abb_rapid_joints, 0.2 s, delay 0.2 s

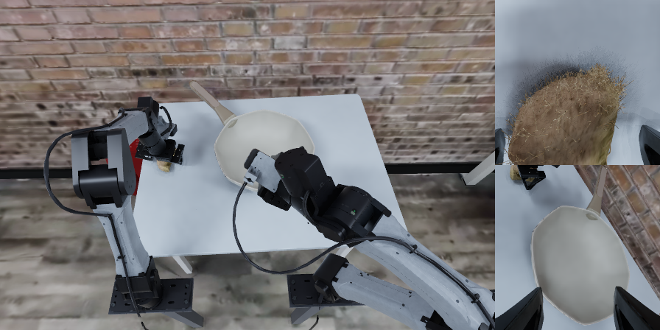R joints 47 44 53 -45 17 -29, 209 -79 264, 75 37 -55, 66 -52 54, 54. L joints 2 119 84 -47 2 15, 418 242 20, 15 -4 -99, -22 -98 0, 98. Camera -138 -33 829, 54 0 -84, -3 -100 -2
T_ROB_R: MoveAbsJ [46.9,43.7,53.0,-44.5,17.0,-29.0], vmax, fine, tool0;
T_ROB_R: g_MoveTo 54.4;
T_ROB_L: MoveAbsJ [2.3,118.9,84.2,-46.9,2.4,14.9], vmax, fine, tool0;
T_ROB_L: g_MoveTo 98.1;

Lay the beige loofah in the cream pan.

T_ROB_R: MoveAbsJ [47.0,43.1,54.7,-44.3,13.8,-28.0], vmax, fine, tool0;
T_ROB_R: g_MoveTo 55.0;
